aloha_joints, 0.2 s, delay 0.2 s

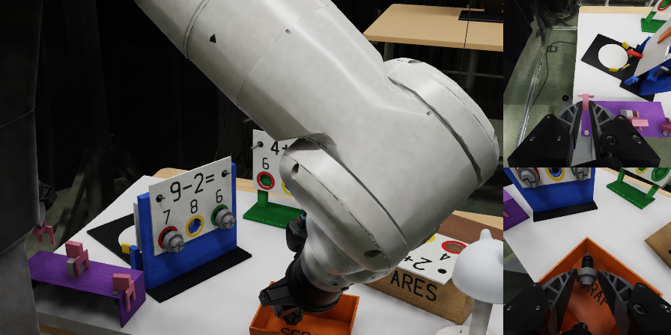R joints -115 -38 75 -93 19 13 24, 280 -276 44, 40 41 -82, 71 -70 0, 34. L joints 58 -33 2 -122 -91 -1 67, 267 151 116, 47 0 -88, 1 -100 0, 9. Camera -434 -465 611, 86 30 -42, 33 -94 0
[1.018, -0.583, 0.030, -2.130, -1.590, -0.009, 1.163, 0.12, -2.002, -0.656, 1.301, -1.620, 0.329, 0.233, 0.424, 0.43]

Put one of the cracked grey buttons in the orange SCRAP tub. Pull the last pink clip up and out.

[1.029, -0.598, 0.034, -2.107, -1.581, -0.020, 1.161, 0.00, -2.005, -0.658, 1.303, -1.623, 0.332, 0.236, 0.419, 0.59]
